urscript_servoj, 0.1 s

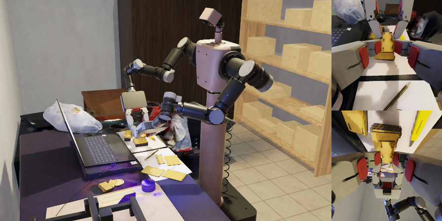R joints -47 105 -115 63 45 -82 -56, 472 -3 66, 1 71 -70, -100 2 0, 36. L joints -126 -91 116 -68 -63 75 65, 471 30 63, 4 -82 -57, -100 -2 -4, 31. Camera 956 1736 859, -32 -88 -34, -94 34 0
servoj([-0.8233, 1.8341, -2.0077, 1.1080, 0.7789, -1.4293, -0.9826]) # right
rq_move(168) # right
servoj([-2.2064, -1.5955, 2.0248, -1.1810, -1.0996, 1.3020, 1.1286]) # left
rq_move(180) # left

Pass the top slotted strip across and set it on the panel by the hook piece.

servoj([-0.8189, 1.8340, -2.0065, 1.1024, 0.7818, -1.4292, -0.9853]) # right
rq_move(144) # right
rq_move(181) # left
